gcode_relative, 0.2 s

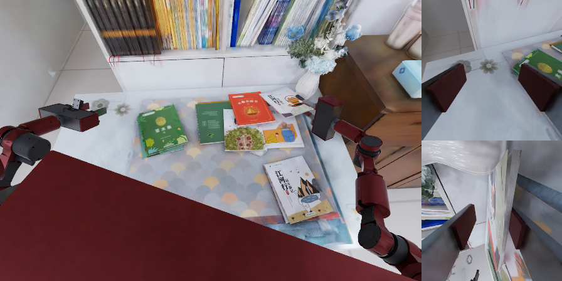R 781 -175 71, 68 63 -36, -27 -24 -93, 39. L 430 607 143, 85 3 -53, 4 -100 0, 69. Base. Head 19 57. Camera 91 18 725, 51 18 -84, 33 -94 0

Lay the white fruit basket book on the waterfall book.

T1 G91 G1 X0.0 Y-0.1 Z5.0 A-0.1 B-0.2 C-0.1 S14.7
T2 G91 G1 X0.0 Y0.0 Z0.0 A0.0 B0.0 C0.0 S69.7
